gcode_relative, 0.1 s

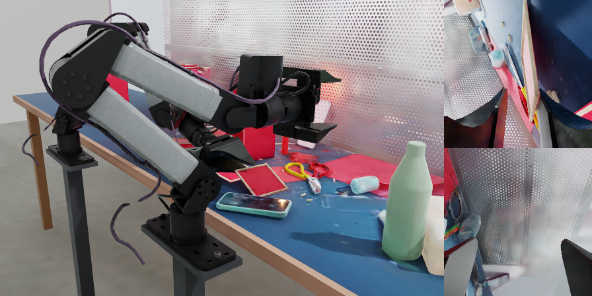R 317 -356 229, 99 14 -3, 3 0 100, 86. L 271 -159 46, 14 -89 -44, 2 45 -89, 29. Camera -371 -888 399, 58 75 -30, 79 -61 0

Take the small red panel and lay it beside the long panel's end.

T1 G91 G1 X0.0 Y0.0 Z0.0 A0.0 B0.0 C0.0 S86.7
T2 G91 G1 X-1.4 Y6.8 Z8.4 A0.3 B0.2 C-0.1 S29.6
